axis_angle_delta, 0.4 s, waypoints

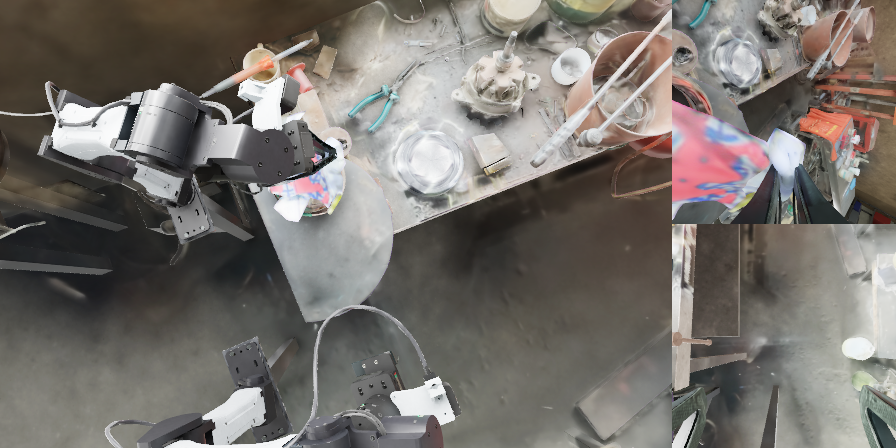R 274 -277 310, 50 -1 -87, -1 -100 1, 98. L 295 83 410, 73 -9 -68, 66 -21 73, 11. Camera 237 -91 1084, 5 12 -99, 92 -39 0

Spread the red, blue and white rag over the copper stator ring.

right position: 0.0 0.0 0.0; rotation: -0.10 -0.97 -0.24 0.1
left position: 2.7 -1.5 -1.4; rotation: 0.01 0.91 -0.40 4.7; gripper: 0.0
